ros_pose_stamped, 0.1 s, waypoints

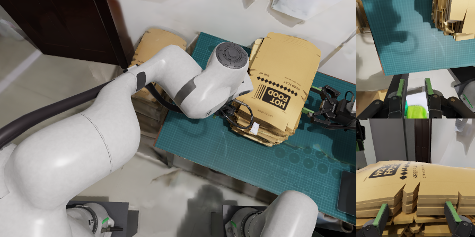R 461 -482 196, 42 91 -1, 91 -42 1, 91. L 368 -120 271, 0 1 -100, -42 -91 0, 36. Camera 80 -15 1073, 31 0 -95, 3 -100 1
right_pose: {position: {x: 0.4613, y: -0.4818, z: 0.1959}, orientation: {x: -0.596, y: -0.385, z: -0.594, w: 0.380}}
right_gripper: {position: 0.0908}
left_pose: {position: {x: 0.3678, y: -0.1205, z: 0.2714}, orientation: {x: -0.976, y: 0.217, z: 0.002, w: 0.003}}
left_gripper: {position: 0.0364}

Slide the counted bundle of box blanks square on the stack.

right_pose: {position: {x: 0.4616, y: -0.4844, z: 0.1985}, orientation: {x: -0.594, y: -0.382, z: -0.597, w: 0.380}}
left_pose: {position: {x: 0.3685, y: -0.1211, z: 0.2712}, orientation: {x: -0.977, y: 0.214, z: 0.001, w: 0.000}}
left_gripper: {position: 0.0362}
